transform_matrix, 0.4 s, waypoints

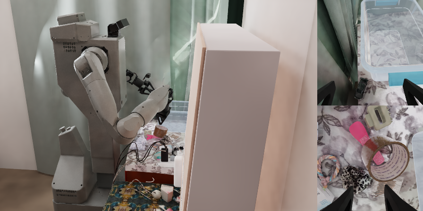R 379 -16 131, -16 14 -98, 28 96 10, 39. L 278 289 226, 84 -7 -53, -8 -100 -1, 90. Camera 560 -1747 873, -11 93 -34, 99 12 0
right matrix: -0.946 0.281 -0.162 0.379 0.259 0.955 0.145 -0.016 0.195 0.095 -0.976 0.131; gripper: 0.039
left matrix: 0.530 -0.084 0.844 0.278 -0.052 -0.996 -0.066 0.289 0.846 -0.009 -0.532 0.226; gripper: 0.090

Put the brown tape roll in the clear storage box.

right matrix: -0.979 0.068 -0.190 0.386 0.063 0.997 0.035 -0.007 0.192 0.022 -0.981 0.120
left matrix: 0.532 -0.083 0.843 0.278 -0.058 -0.996 -0.062 0.288 0.845 -0.016 -0.535 0.225; gripper: 0.089
